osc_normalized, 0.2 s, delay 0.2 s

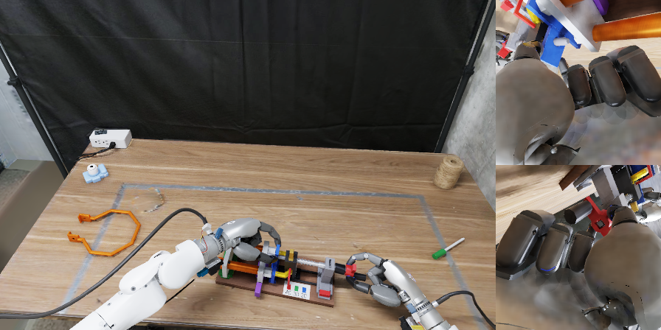R 401 -197 82, 30 83 -47, -95 20 -26, 24, tips -70 -146 229, -69 -179 230, -31 -138 134, -12 -143 127, 7 -146 125. L 433 -11 107, -12 -69 -71, 98 -17 0, 28, tips -52 153 219, -53 192 221, -18 147 127, 0 152 117, 17 159 112. Camera -65 50 836, 75 2 -66, 4 -100 1

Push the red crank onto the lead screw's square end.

[0.001, 0.015, 0.005, 0.000, 0.000, 0.000, 1.00, 0.000, 0.000, 0.000, 0.000, 0.000, 0.000, 0.000, 0.000, 0.000, 0.000, 0.000, 0.000, 0.000, 0.000, 0.000, 0.000, 0.000, 0.000, 0.000, 0.000, 0.000, 0.68, 0.000, 0.000, 0.000, 0.000, 0.000, 0.000, 0.000, 0.000, 0.000, 0.000, 0.000, 0.000, 0.000, 0.000, 0.000]
